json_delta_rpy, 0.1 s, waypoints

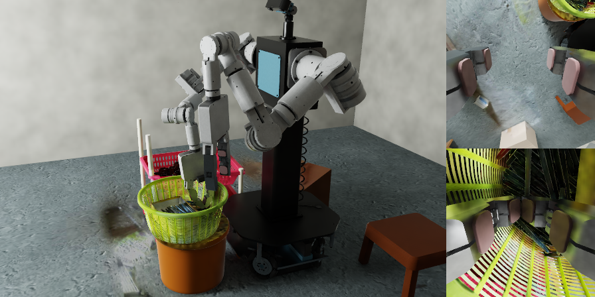R 378 -28 340, -12 -1 -99, 99 6 -12, 16. L 459 415 673, -5 1 -100, -69 -73 3, 102. Camera 901 1675 1273, -32 -88 -34, -94 34 0

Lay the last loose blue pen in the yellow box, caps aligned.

{"right": {"position": {"x": 6.4, "y": 22.7, "z": 33.2}, "rotation": {"roll": 0.4, "pitch": -5.3, "yaw": -0.5}}, "left": {"rotation": {"roll": 0.0, "pitch": 0.1, "yaw": 0.0}}}
